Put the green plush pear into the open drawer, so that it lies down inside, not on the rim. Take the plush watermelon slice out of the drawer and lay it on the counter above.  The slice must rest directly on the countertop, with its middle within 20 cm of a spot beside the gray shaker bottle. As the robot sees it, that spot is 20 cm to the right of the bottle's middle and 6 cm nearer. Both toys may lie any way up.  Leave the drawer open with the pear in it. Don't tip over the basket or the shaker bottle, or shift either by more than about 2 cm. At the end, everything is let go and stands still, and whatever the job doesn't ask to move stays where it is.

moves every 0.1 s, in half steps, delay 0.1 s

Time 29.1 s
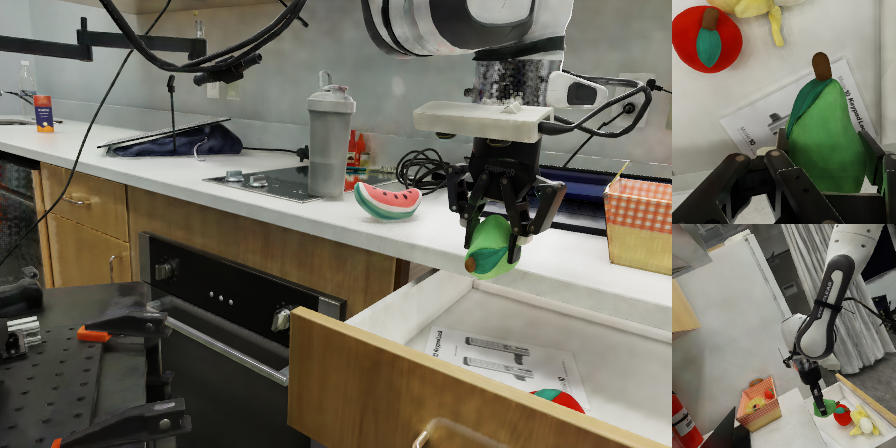C515 R551546385504600506432498573053e456416344

R486666505499508499490
R497658511
R503644511
R508608511
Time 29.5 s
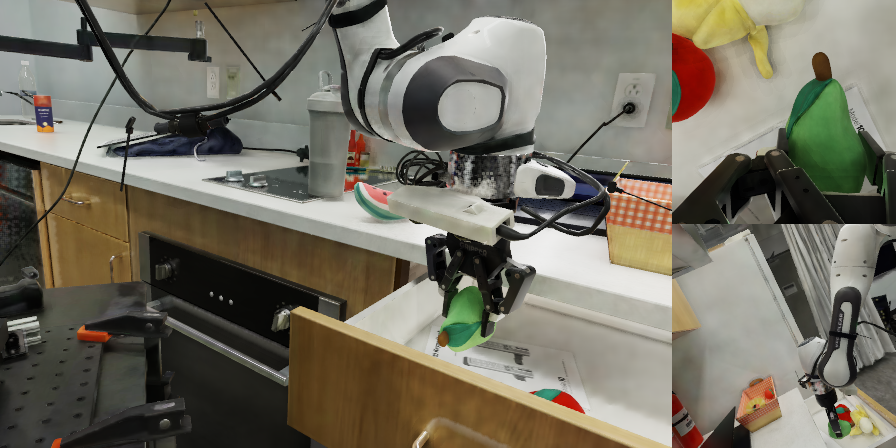C515 R546572383504600507436497577053e467426346

R513580510
R513554507
R511538506
R507522504
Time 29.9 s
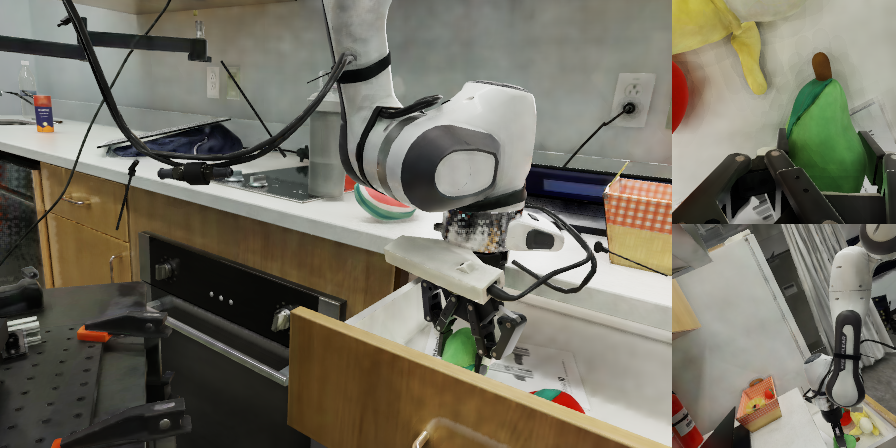C515 R546585384504600507436497577053e474435348

R503512503
R501504501496500498535
R500502500496500498535
R499502501496502498535
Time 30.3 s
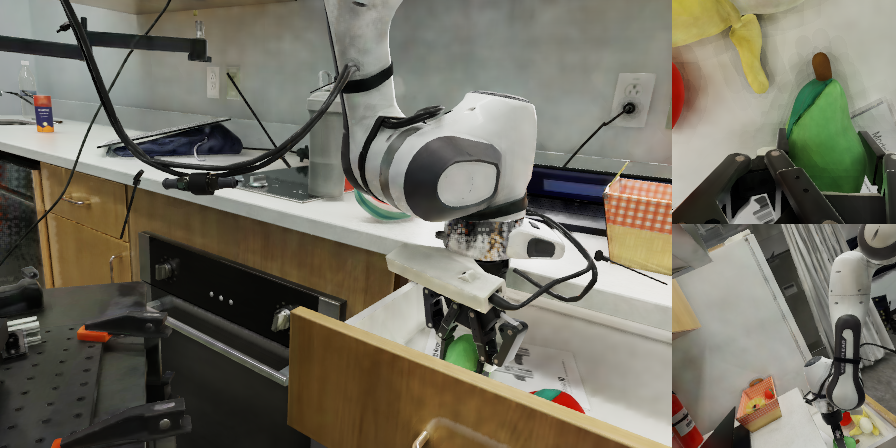C515 R547587385504600507436497577057e476437348

R497502500496502498527
R497502503497502500518
R499502501497500500509
hold
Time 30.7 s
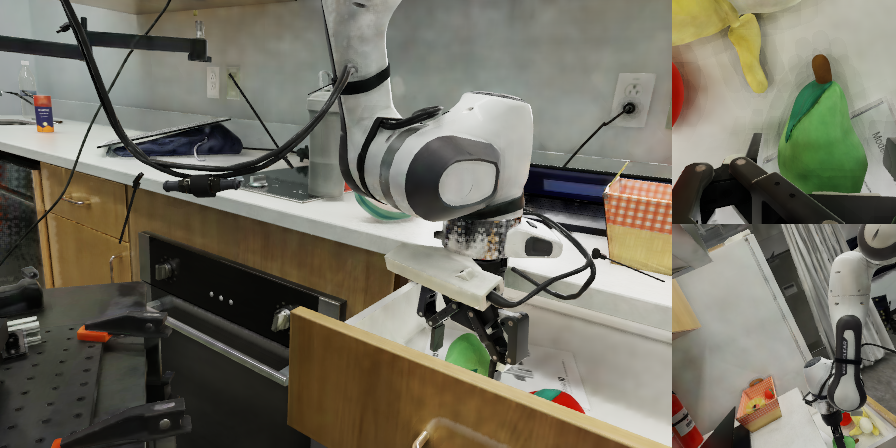C515 R547587385504600506436498577088e476437349

hold
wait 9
R497486500
R497474500
R494446497
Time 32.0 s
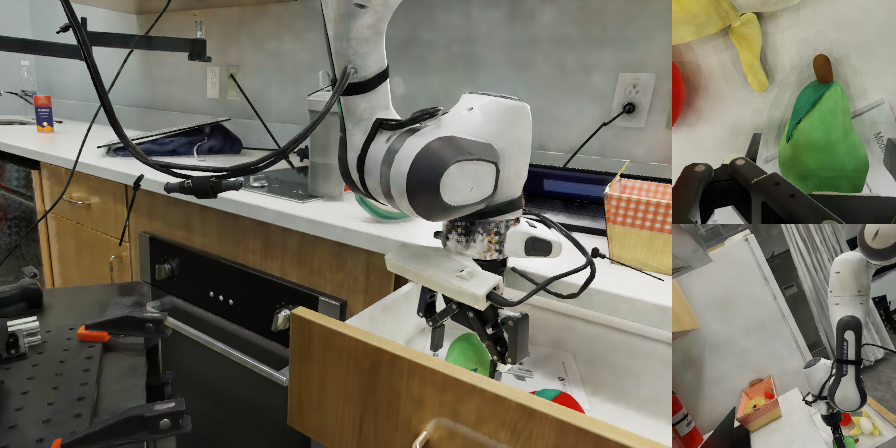C515 R548587385505600505436499577088e475436349

R492418494
R487380493
R480352488
R471336484
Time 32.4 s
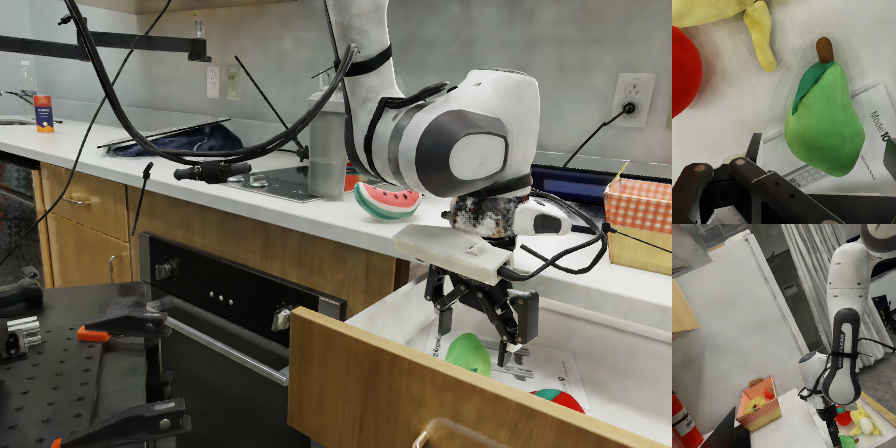C515 R550579385506600504436500577088e472432348

R462332481
R457348481
R455366482
R458400485
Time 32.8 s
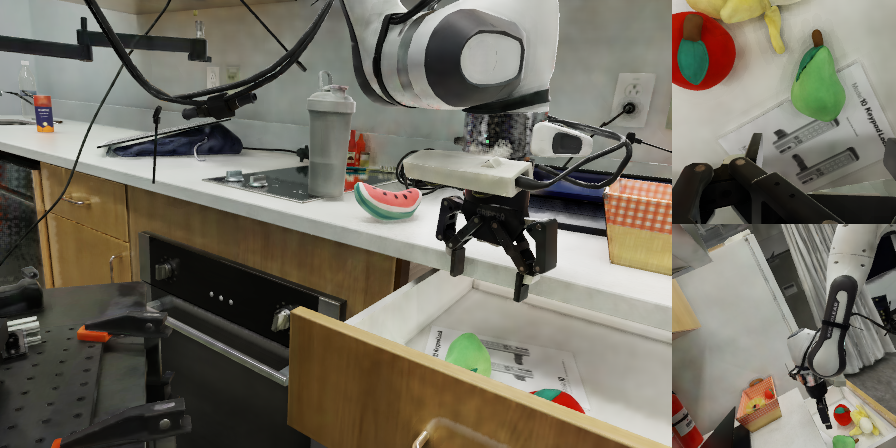C515 R551559384506600504437501578088e463421346

R461426488
R463458491504498504500
R468478492506498503500
R470490495506498503500
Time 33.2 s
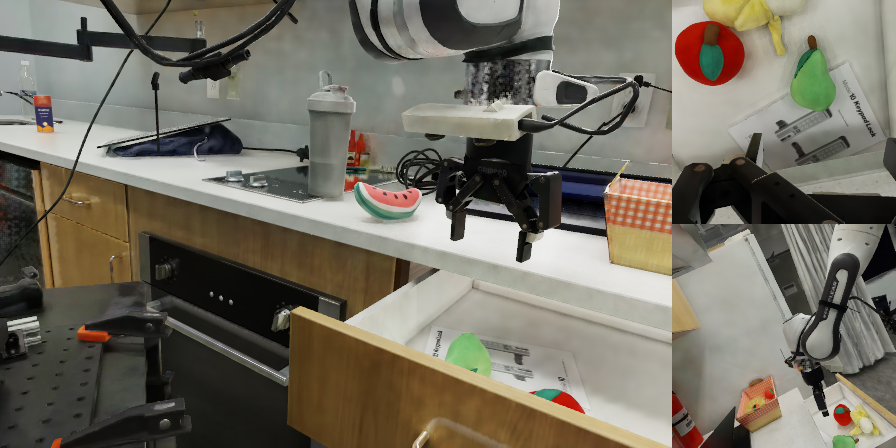C515 R549546383506600503437501578088e455415345

R473492495506498503500
R476490498506498503500
R479490498
R482488495
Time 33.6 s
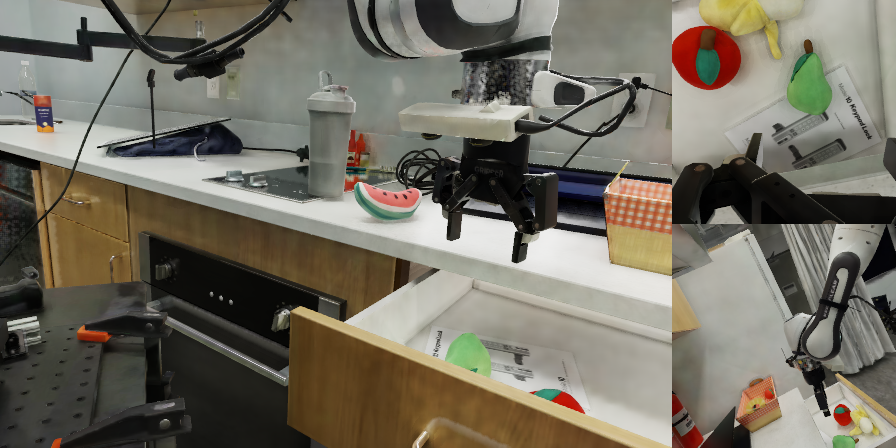C515 R548546383505600504437500578088e454414345

R487490495
R492494497
R497498500
hold
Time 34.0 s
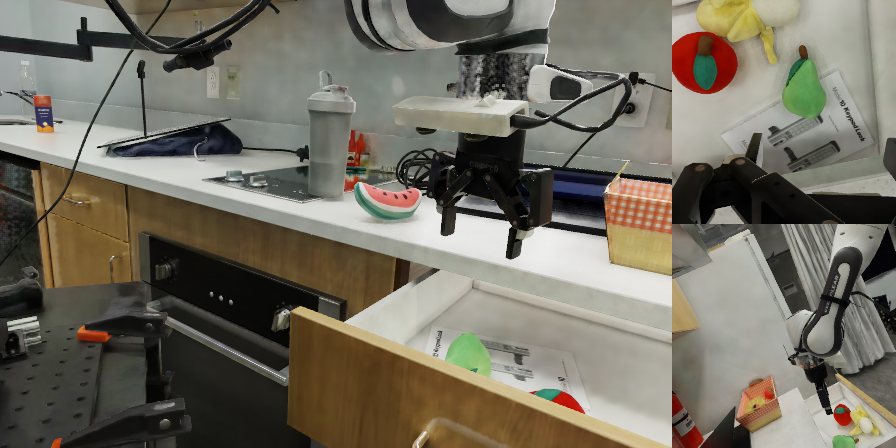C515 R546545382504600506437498577088e452413344

R503502503
R504502502
R504502502
R504502502
R504502502
R504502502
R504502502
R504502502
R504502502
R504502502
R504502502
R504502502
R504502502
R504502502
R504502502
R504502502
R504502502
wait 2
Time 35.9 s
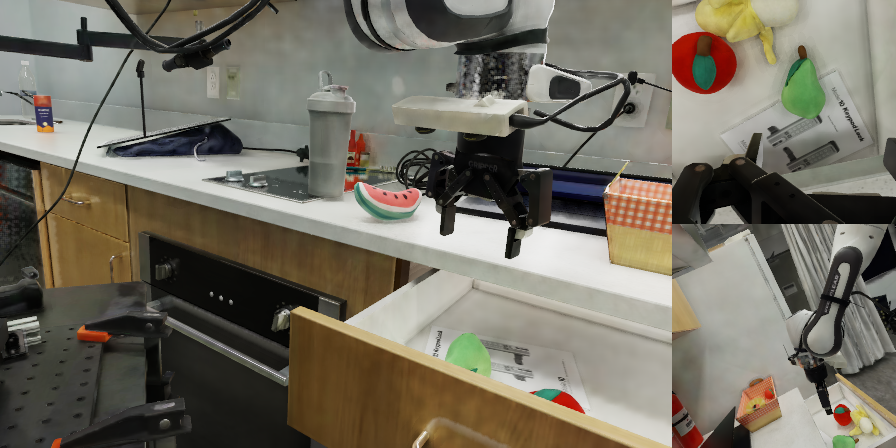C515 R545545382504600506436498577088e452413344

hold
hold
hold
hold
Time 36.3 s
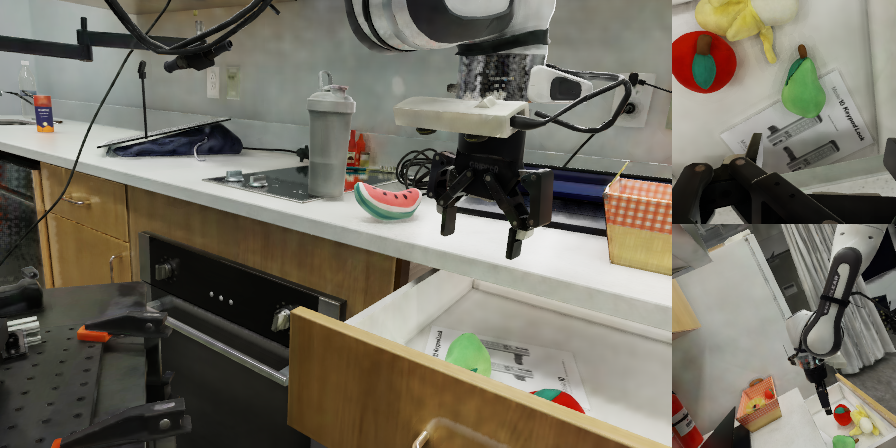C515 R546545383504600506436498577088e452413344

hold
hold
hold
hold
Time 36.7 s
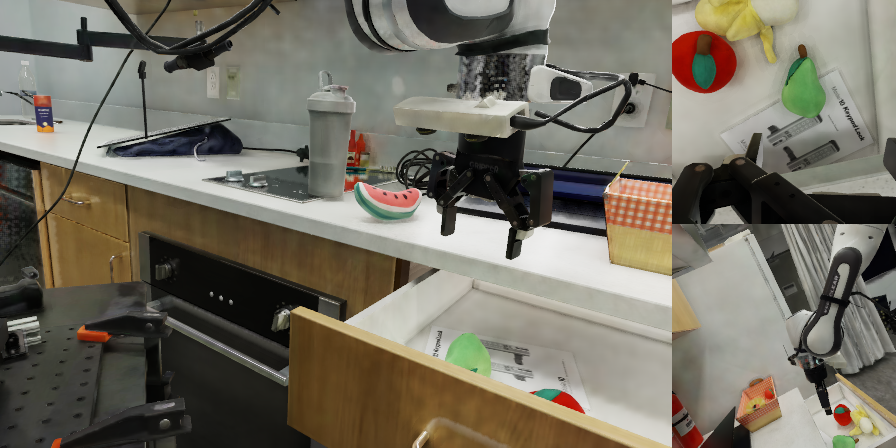C515 R546545383504600506436498577088e452413344

done
